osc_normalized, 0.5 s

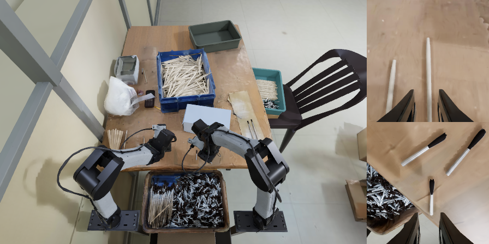R 272 -105 46, -2 -1 -100, 80 -60 -1, 23. L 366 126 47, 69 3 -72, 5 -100 0, 25. Camera -98 -2 952, 54 2 -84, 1 -100 -2

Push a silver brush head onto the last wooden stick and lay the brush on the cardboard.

[0.056, -0.084, -0.091, -0.001, 0.002, 0.012, 0.50, -0.001, 0.046, -0.095, -0.012, -0.041, 0.105, 0.48]
